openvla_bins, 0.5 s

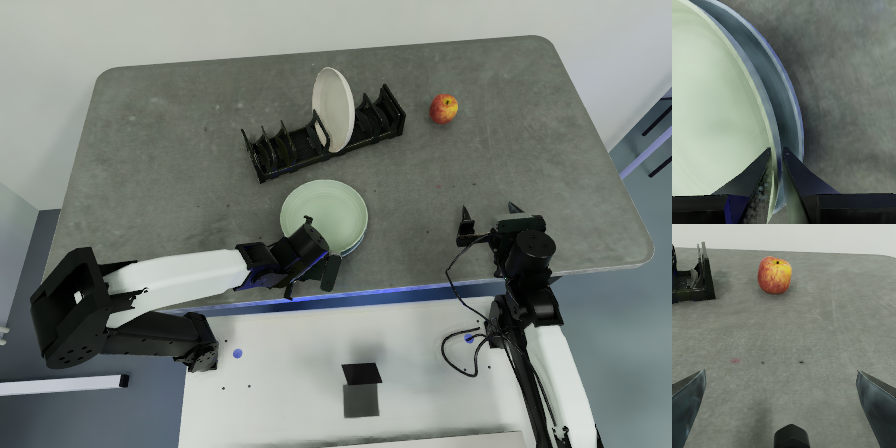R 319 -31 837, -8 -71 70, 100 -9 2, 94. L -59 60 853, 21 -9 97, -29 95 15, 6. Camera 831, -1 -46 -89

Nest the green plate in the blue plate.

128 128 128 128 128 128 255 128 131 134 128 128 128 0
